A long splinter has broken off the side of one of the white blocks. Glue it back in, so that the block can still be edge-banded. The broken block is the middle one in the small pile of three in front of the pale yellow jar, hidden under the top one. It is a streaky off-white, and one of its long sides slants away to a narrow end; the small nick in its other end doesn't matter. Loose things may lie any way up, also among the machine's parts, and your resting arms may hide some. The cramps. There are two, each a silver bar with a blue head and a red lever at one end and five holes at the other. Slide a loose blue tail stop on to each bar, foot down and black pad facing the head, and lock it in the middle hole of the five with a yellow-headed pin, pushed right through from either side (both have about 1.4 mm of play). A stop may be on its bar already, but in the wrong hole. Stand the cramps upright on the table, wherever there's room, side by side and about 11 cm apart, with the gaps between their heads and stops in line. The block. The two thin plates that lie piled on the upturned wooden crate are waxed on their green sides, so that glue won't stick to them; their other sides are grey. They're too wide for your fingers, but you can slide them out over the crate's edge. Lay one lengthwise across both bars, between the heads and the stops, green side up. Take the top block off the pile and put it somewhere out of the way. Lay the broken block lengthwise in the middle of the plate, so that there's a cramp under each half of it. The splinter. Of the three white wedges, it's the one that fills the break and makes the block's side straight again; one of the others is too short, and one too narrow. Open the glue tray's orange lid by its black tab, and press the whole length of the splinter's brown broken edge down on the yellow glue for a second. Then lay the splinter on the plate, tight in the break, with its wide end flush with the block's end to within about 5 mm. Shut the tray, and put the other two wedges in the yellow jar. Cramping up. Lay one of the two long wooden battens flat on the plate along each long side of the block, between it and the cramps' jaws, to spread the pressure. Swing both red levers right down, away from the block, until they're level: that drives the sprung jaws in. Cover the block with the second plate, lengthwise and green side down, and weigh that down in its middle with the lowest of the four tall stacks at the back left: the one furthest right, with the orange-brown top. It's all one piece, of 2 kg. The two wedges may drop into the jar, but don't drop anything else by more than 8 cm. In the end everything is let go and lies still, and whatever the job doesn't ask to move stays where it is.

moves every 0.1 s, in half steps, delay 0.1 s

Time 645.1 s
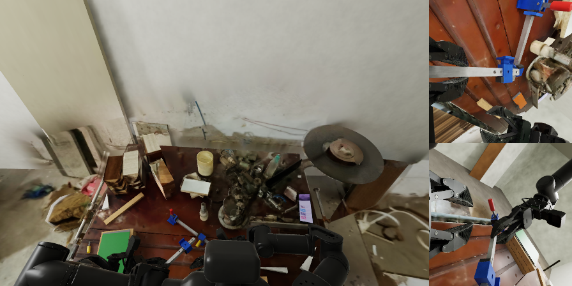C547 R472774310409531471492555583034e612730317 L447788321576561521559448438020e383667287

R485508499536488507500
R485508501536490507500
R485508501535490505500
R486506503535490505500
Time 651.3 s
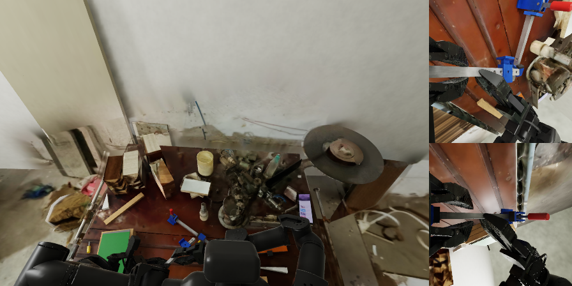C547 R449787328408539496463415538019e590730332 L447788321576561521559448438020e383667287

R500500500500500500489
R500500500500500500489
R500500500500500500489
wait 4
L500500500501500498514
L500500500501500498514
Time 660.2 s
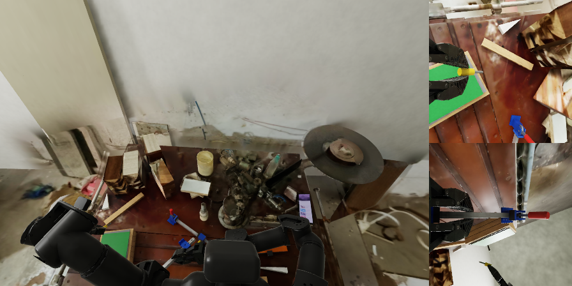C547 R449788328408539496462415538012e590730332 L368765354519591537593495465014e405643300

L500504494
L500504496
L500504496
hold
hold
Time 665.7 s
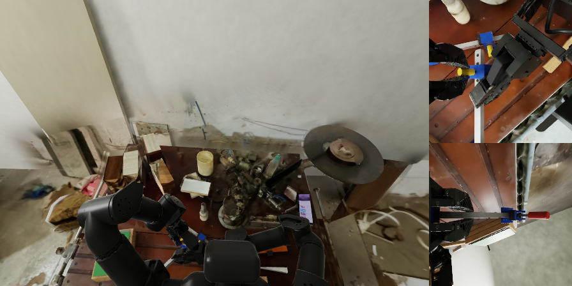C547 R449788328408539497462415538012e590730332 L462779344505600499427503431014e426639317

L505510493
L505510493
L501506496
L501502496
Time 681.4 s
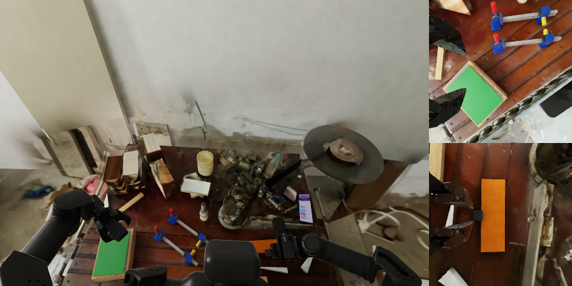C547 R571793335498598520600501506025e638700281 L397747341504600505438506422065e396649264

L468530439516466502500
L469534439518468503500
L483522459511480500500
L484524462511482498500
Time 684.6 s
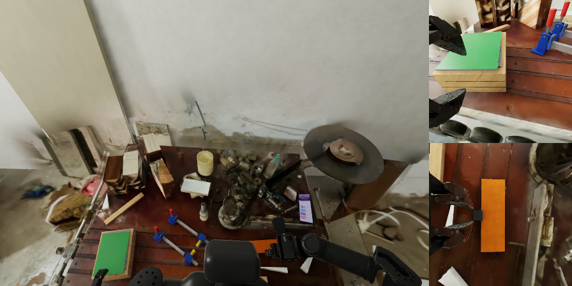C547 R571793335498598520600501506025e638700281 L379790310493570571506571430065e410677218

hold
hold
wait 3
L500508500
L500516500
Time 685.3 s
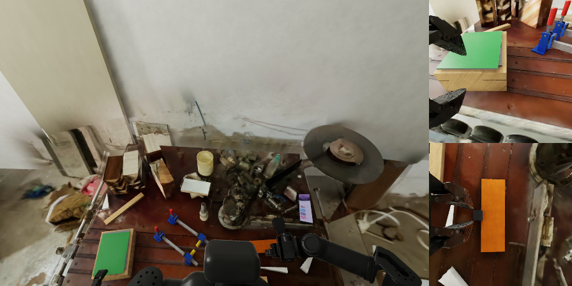C547 R571793335498598520600501506025e638700281 L378791310493571570506571429065e410677218

L500516500
L501508503
L499506502
L499508502
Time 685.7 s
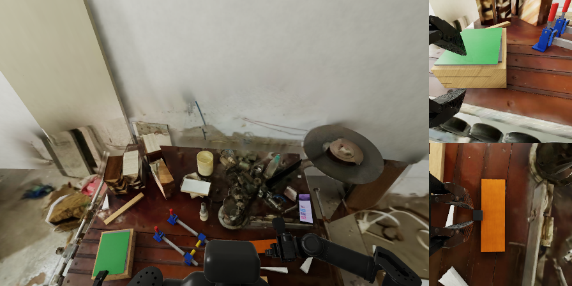C547 R571793335498598520600501506025e638700281 L378793309493571570506570429065e409679218

L499510502
L499510502
L499510502
L499508502
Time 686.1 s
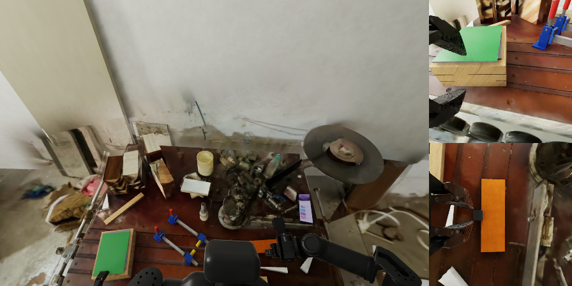C547 R571793335498598520600501506025e638700281 L378795309493571570506570429065e408680218

hold
hold
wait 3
L500504500
L500508500
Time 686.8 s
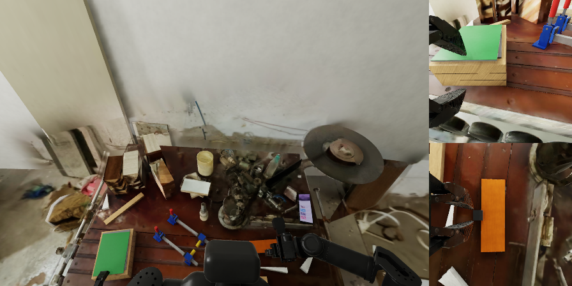C547 R571793335498598520600501506025e638700281 L378796309493571570506571429065e408681218

L500510500
L500510500
L500500500
L500500500
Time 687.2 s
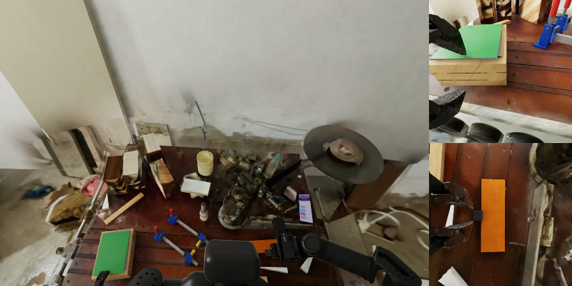C547 R571793335498598520600501506025e638700281 L378797310493570571506571430067e407682218

L501498498
hold
L501506498
L501512498
L501510498
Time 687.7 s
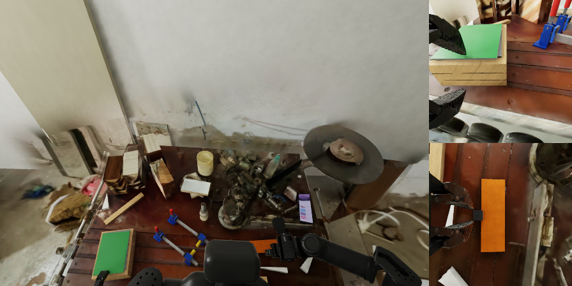C547 R571793335498598520600501506025e638700281 L378797310493570571506571430067e407682218

L501510496
L504508484
L504508472
L506508462
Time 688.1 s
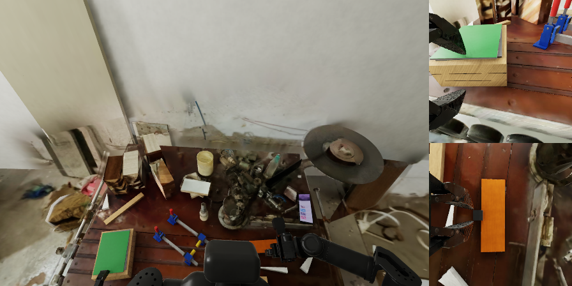C547 R571793335498598520600501506025e638700281 L378797310493569572505572431068e407683218

L505508457
L504508456
L503508458
L502508460
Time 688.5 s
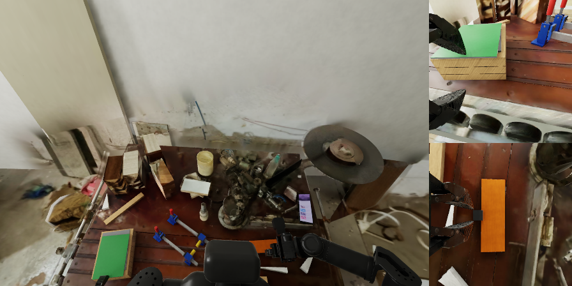C547 R571793335498598520600501506025e638700281 L379797305493569572505572431068e409681217

L503506465
L502504473
L500504483
L500502489
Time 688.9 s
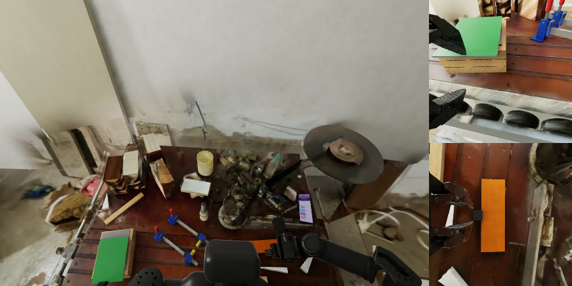C547 R571793335498598520600501506025e638700281 L379798300493570571506571430067e411680216

L500496494
L500490494
L501484496
L501484498
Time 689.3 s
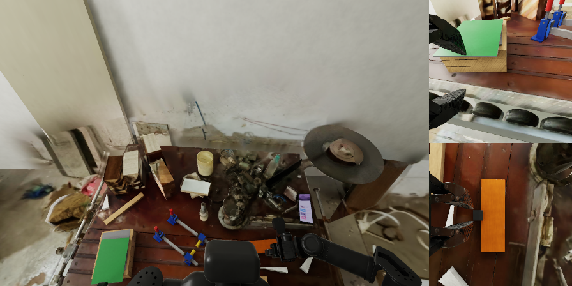C547 R571793335498598520600501506025e638700281 L379797299493570571506571430067e411679216

L501490498
L500494500
hold
hold
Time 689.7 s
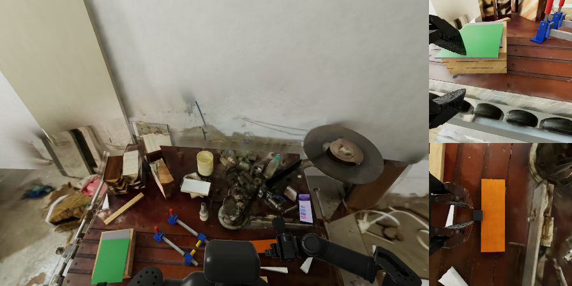C547 R571793335498598520600501506025e638700281 L379796299493571570506571430066e412678216

L500492506516500502500
L498486516533500504500
L496492516536500501500
L497492518536500501500
L497492518535500503500
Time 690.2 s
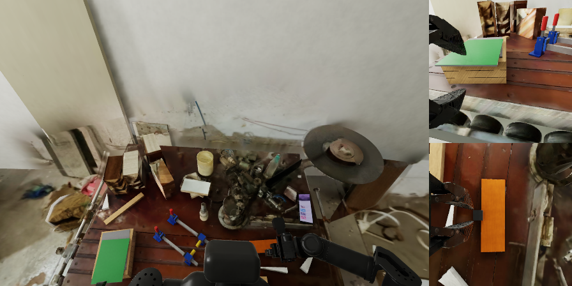C547 R571793335498598520600501506025e638700281 L379792302493554584504584446066e413685214

L499492519538500501500e493558497
L497492518538500501500e489560500
L499496519535500503500
L500498513521500501460
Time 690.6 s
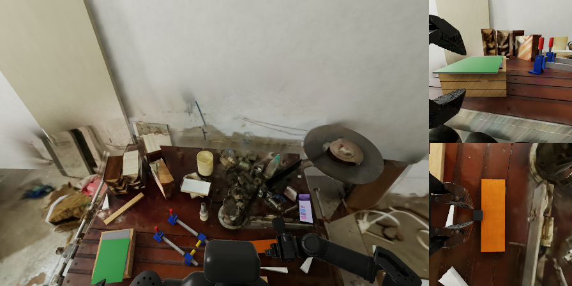C547 R571793335498598520600501506025e638700281 L379789306492529595501596471066e413696213

L500504506504500500460
L499502502500500500460
L500500500500500500460
L500498500501500498470
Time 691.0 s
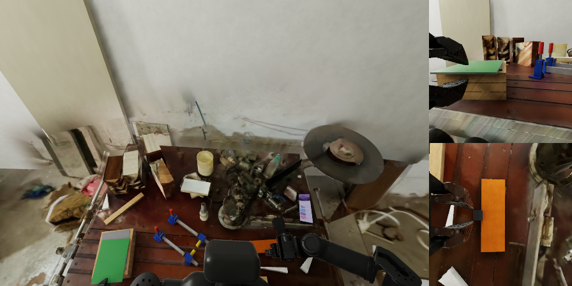C547 R571793335498598520600501506025e638700281 L379790307492524597501597476023e413700212

L500500500500500500483
L500502500500500500492
L500502500500500500492
L500502500500500500492
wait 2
L499474502
L500446506
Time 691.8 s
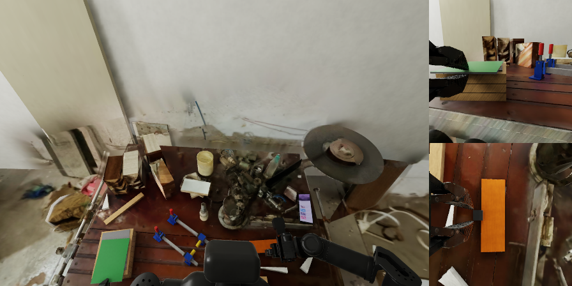C547 R571793335498598520600501506025e638700281 L379789307492523597501597477008e413699212

L500418506
L499406504500500500494
L498440499e505440504
L500474500e497472507
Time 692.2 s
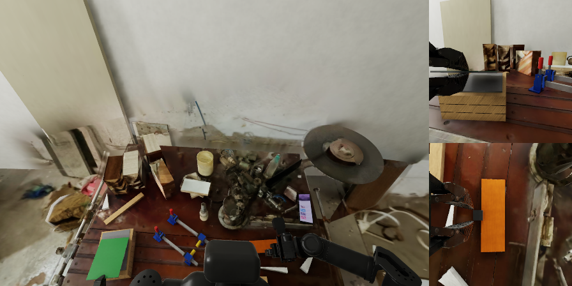C547 R571793335498598520600501506025e638700281 L378775308492524597502597476004e415689212

L503494503
L501496503
L501494503
L501494503
L501496503
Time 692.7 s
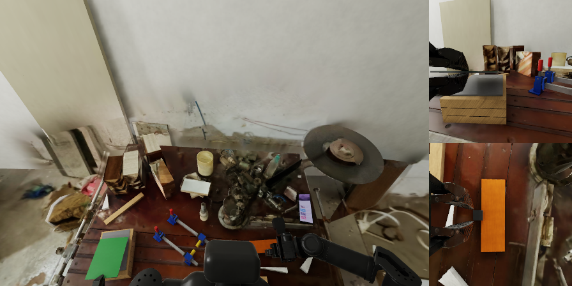C547 R571793335498598520600501506025e638700281 L379774308492524597502597476004e415686212

hold
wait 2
L535474492499512497496
L570448484497524497496
L586440481495528496496
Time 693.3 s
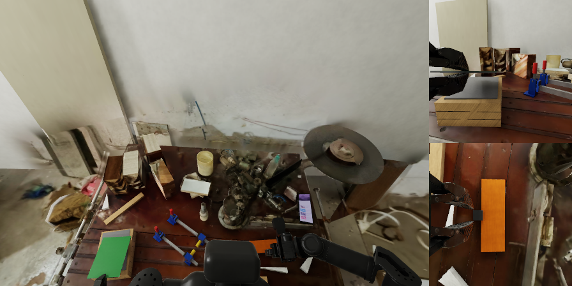C547 R571793335498598520600501506025e638700281 L384770307498524597502597477004e415683213

L589440485495528496496
L580450492496524499496e504424529
L567460498498520499496e498434533
L566468499496520499496
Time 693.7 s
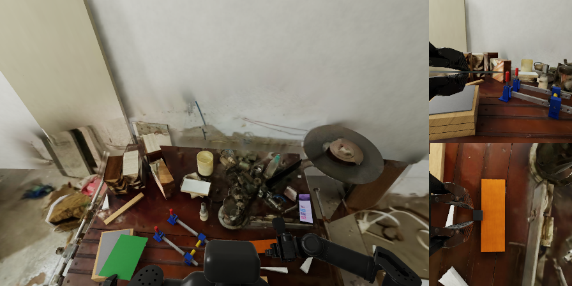C547 R571793335498598520600501506025e638700281 L400759305516525596499597475004e419669216

L566470508498520499496
L567472515500520500496
L568476517500518500496e494462528
L566486523500518500496e482470532
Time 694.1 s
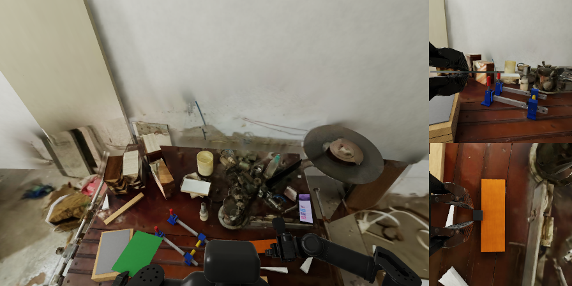C547 R571793335498598520600501506025e638700281 L414753307529525592496597475004e419662220

L568498530500520500496
L566502535502520501496
L559512542502520501496
L555522546504520501496e448532514
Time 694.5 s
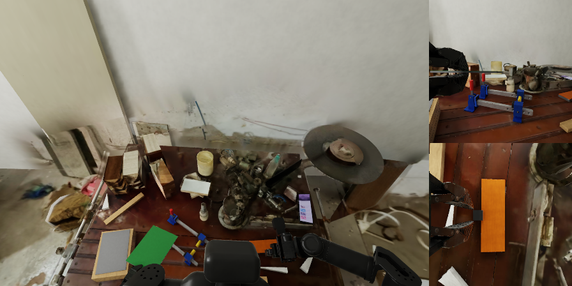C547 R571793335498598520600501506025e638700281 L426753313540526588492597475004e415660224

L553524548504520501496e442542517
L547532546504516501496
L539538549504514501496
L537540548504512500496
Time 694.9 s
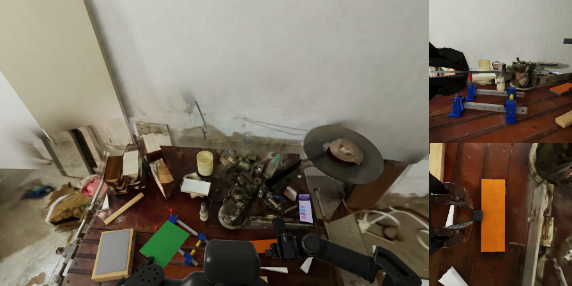C547 R571793335498598520600501506025e638700281 L436759323550525583487597478004e404668227

L532544546503508499496
L528550545
L525546541
L515528527
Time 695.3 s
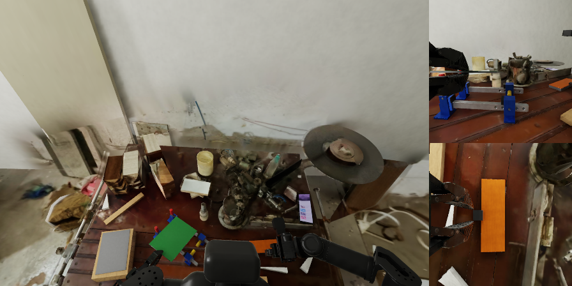C547 R571793335498598520600501506025e638700281 L441769332554525581486597480004e394681231

L511524521
L509530521
L510528519
L509522516
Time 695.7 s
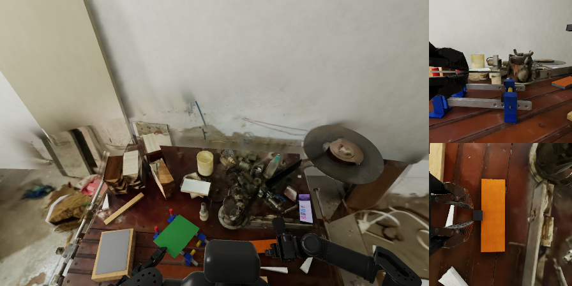C547 R571793335498598520600501506025e638700281 L444774336554524581487597480004e389689235

L506518513
L505514510
L503512510
L503510508
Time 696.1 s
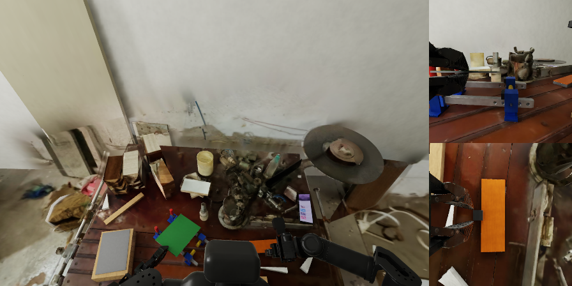C547 R571793335498598520600501506025e638700281 L445777339554524581487597480004e387693237

L504510506
L504510506
L502510507
L502510505
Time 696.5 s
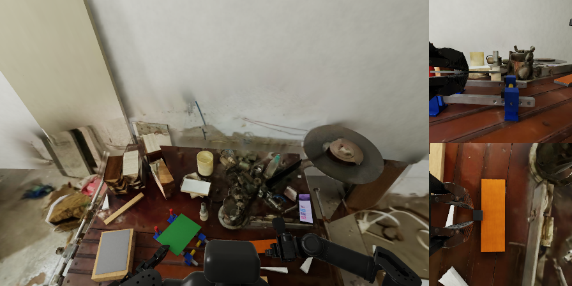C547 R571793335498598520600501506025e638700281 L445779340554524581487597480004e386695239

L501506503
hold
hold
hold
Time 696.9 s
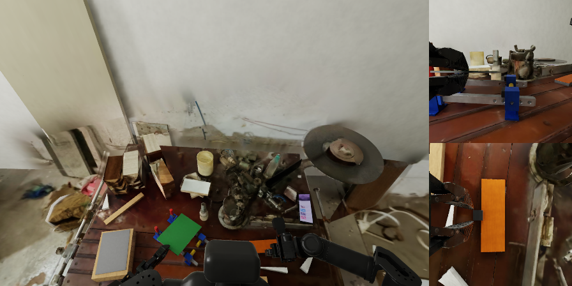C547 R571793335498598520600501506025e638700281 L446780340554524581487597480004e386697240

L499522502
L499542502
L500540500500500500514
L501528498500500500506
L500528496500500500507
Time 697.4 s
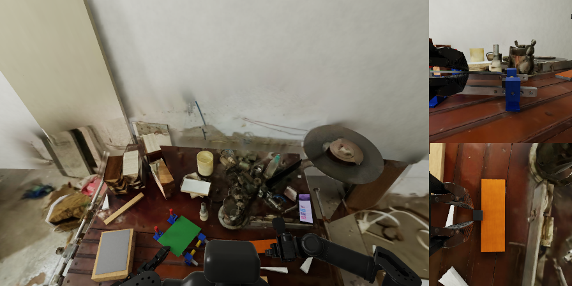C547 R571793335498598520600501506025e638700281 L445786340554524581487597480007e384701243

L498534495
L498534495500500500505
L499532497
L497524492
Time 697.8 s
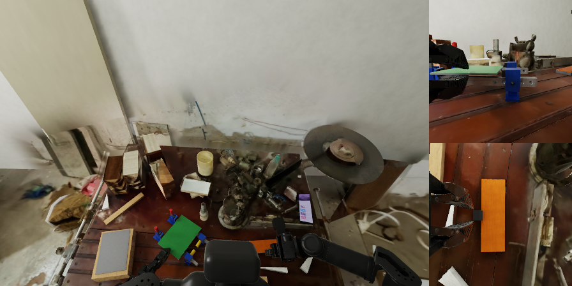C547 R571793335498598520600501506025e638700281 L445792340554524581487597480013e383705245

L492518486
L481508471
L474498460
L479500471
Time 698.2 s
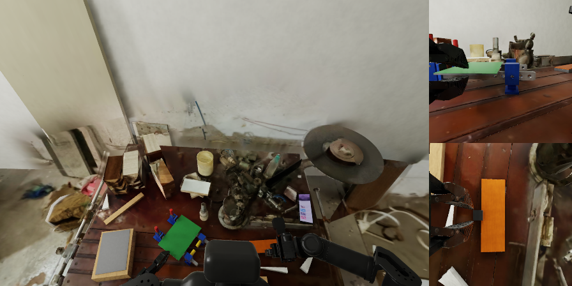C547 R571793335498598520600501506025e638700281 L443794336554523581487597481015e383705245

L484464481
L487420482
L490442486
L494484493
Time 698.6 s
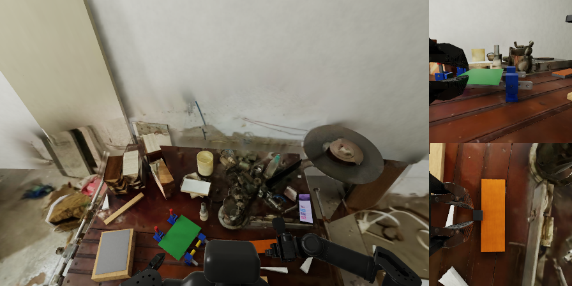C547 R571793335498598520600501506025e638700281 L440785332554523581487597481015e386696240

hold
hold
hold
L509468527500500500540
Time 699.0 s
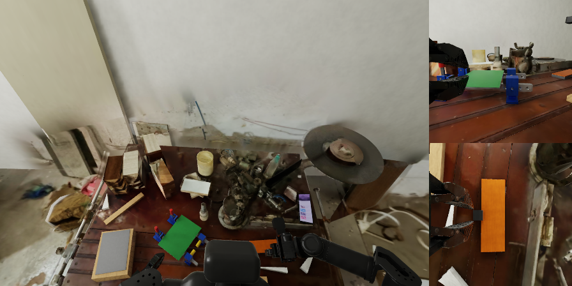C547 R571793335498598520600501506025e638700281 L440784332554524581487597481015e386694239

L520434559500500500540
L528416579502502501540
L531422582502502501540
L527438574492498505540
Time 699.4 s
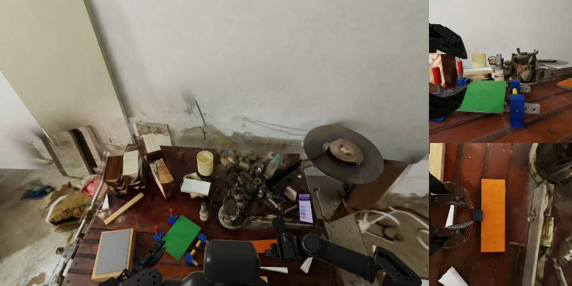C547 R571793335498598520600501506025e638700281 L443773343553525581487597479058e387691239

L526450567479494509530
L518464543486496508517
L520468544484496509507
L517476556472492513500
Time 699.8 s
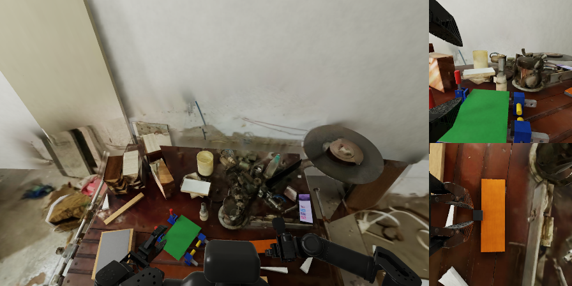C547 R571793335498598520600501506025e638700281 L447766355548539578483592465093e386690241

L530464567474496514500
L531468570474494514500
L531474571474494514500
L534476573474496514500
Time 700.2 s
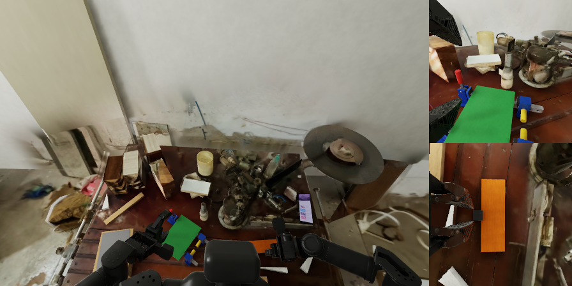C547 R571793335498598520600501506025e638700281 L450764367538562569478578442094e380695255

L532482574474494514500
L531486576474494514500
L529496575472494513500
L527500576472492513500
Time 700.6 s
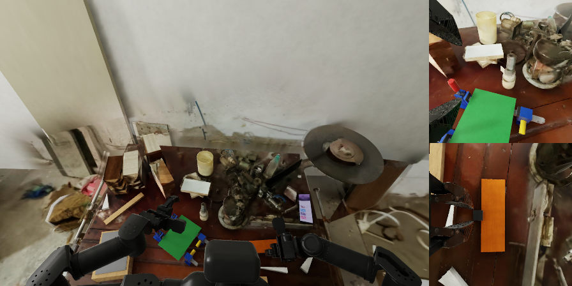C547 R571793335498598520600501506025e638700281 L455764379528580553474560424094e377700287

L526508574471492515500
L526512574471492515500
L524518571469490514500
L521520570469490514500
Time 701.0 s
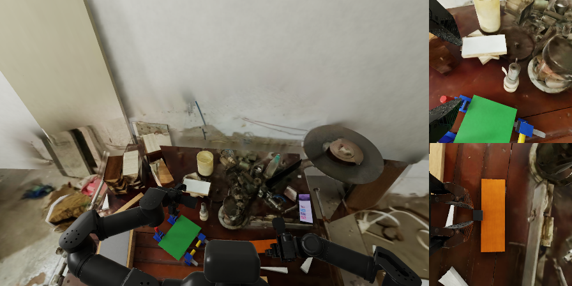C547 R571793335498598520600501506025e638700281 L460767392516593534474537411094e387700317

L520526565469490514500e587504599
L518530565467490513500e594506591
L524536562468490511500
L518538565472490513500
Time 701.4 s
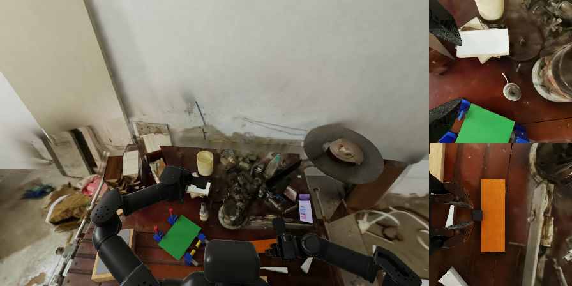C547 R571793335498598520600501506025e638700281 L464773405505599512477513403094e404700336

L511528545481492510500
L510530542492496505500
L513538550
L515544551
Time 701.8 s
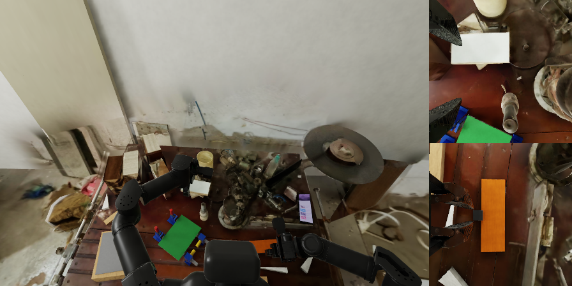C547 R571793335498598520600501506025e638700281 L467778415500600501480501402094e420701346

L508530535
L506526528
L506524528
L507524526
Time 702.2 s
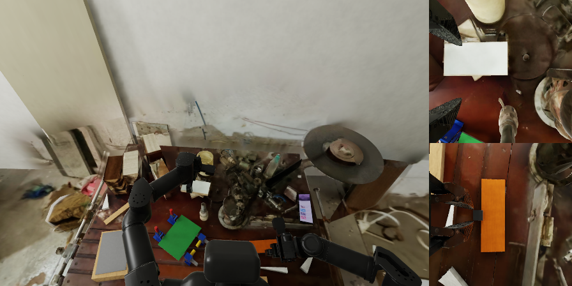C547 R571793335498598520600501506025e638700281 L470784423500600501481500402094e429704349

L504520523
L504516519
L503514514
L502510511
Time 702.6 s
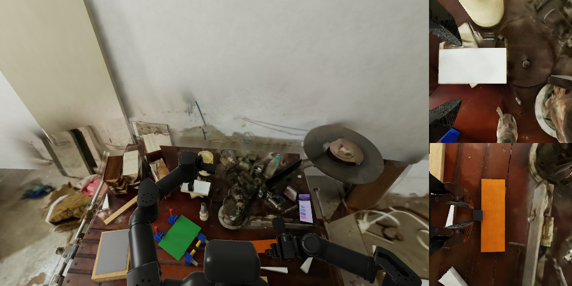C547 R571793335498598520600501506025e638700281 L471788427500600500481500402094e435707351

L503508510
L501508509
L502508507
L502508507
